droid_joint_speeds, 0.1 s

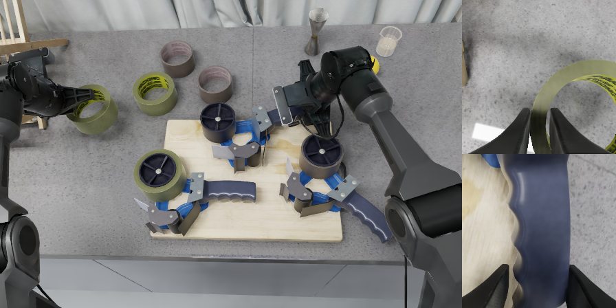R joints 18 117 -109 6 67 -89, 457 -116 59, 28 19 -94, 92 23 32, 41. L joints 12 102 -96 -2 62 1, 439 384 113, 44 8 -89, 20 -98 1, 14. Camera -3 -19 722, 47 7 -88, 3 -100 -7

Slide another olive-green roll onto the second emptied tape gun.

[0.00, 0.00, 0.00, 0.00, 0.00, 0.00, 0.75, -0.07, -0.02, -0.05, -0.02, 0.06, 0.03, 1.00]
